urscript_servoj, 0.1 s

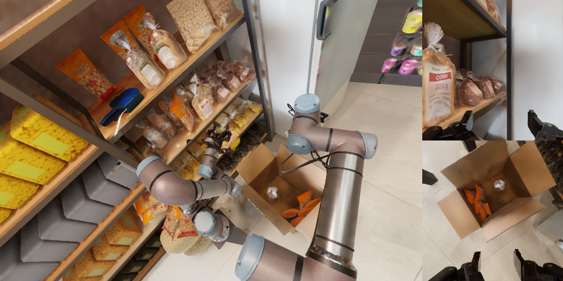R joints 110 -67 63 -91 -96 56, 602 68 1007, 12 -9 -99, 58 81 0, 50. L joints 93 -83 147 -244 -67 181, 457 520 1021, 90 44 1, 44 -90 0, 80. Camera 165 -101 1802, 18 60 -78, 67 -65 -35
servoj([1.9175, -1.1712, 1.1028, -1.5842, -1.6822, 0.9734]) # right
rq_move(108) # right
servoj([1.6162, -1.4546, 2.5584, -4.2614, -1.1659, 3.1604]) # left
rq_move(22) # left

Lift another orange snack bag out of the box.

rq_move(110) # right
servoj([1.4174, -1.3246, 2.5471, -4.3786, -1.1147, 3.1611]) # left
rq_move(23) # left
